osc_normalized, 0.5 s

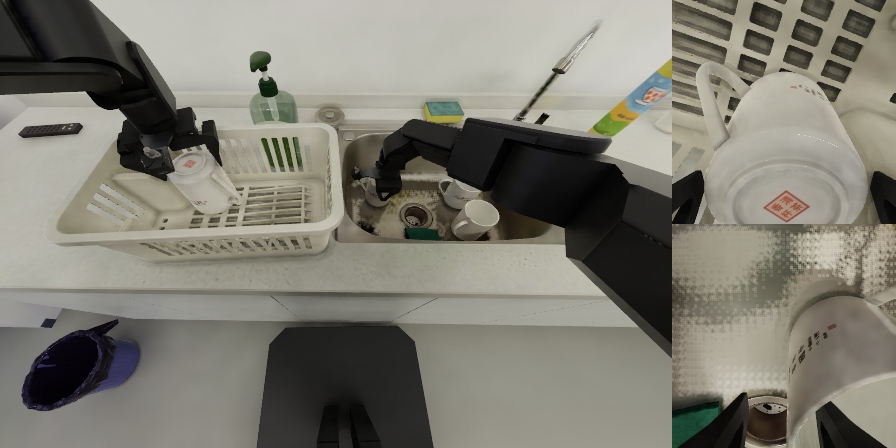R 646 -132 -126, 0 0 -100, 100 -3 0, 39. L 527 299 115, -1 1 -100, -37 93 2, 100. Base. Camera 220 24 413, 51 -1 -86, -2 -100 0

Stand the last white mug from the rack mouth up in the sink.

[-0.040, 0.010, 0.271, 0.047, 0.021, 0.007, 0.19, 0.009, -0.005, -0.108, -0.010, -0.003, 0.001, -0.94, 0.000, 0.000, -0.001]
